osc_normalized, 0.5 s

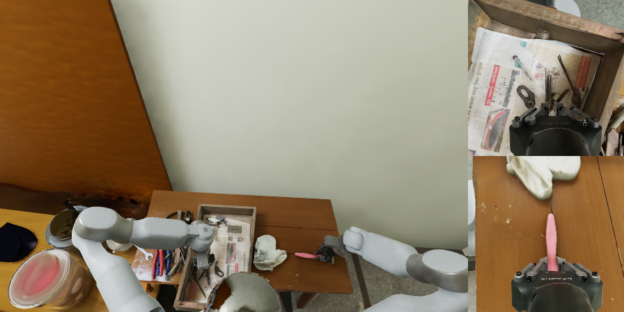R 398 -356 19, 12 30 -95, 99 -11 9, 18. L 296 158 50, -9 -2 -100, -26 97 0, 12. Camera -49 13 1200, 68 4 -74, 6 -100 0

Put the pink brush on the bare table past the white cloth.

[0.001, 0.001, -0.048, 0.000, 0.000, 0.000, 1.00, 0.002, 0.000, -0.009, 0.012, -0.005, -0.038, 0.78]
